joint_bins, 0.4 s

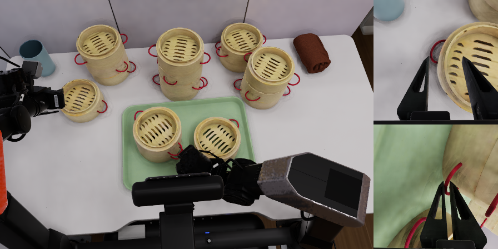R joints 63 106 -43 -16 -21 -75, 228 -13 35, 58 48 -66, 51 42 75, 6. L joints 9 105 -60 -4 -13 10, 437 351 81, 73 -12 -67, -17 -99 0, 36. Camera -31 -15 832, 41 -1 -91, -7 -100 -2

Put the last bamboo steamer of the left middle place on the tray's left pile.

128 128 128 128 128 128 0 124 152 139 92 130 127 87
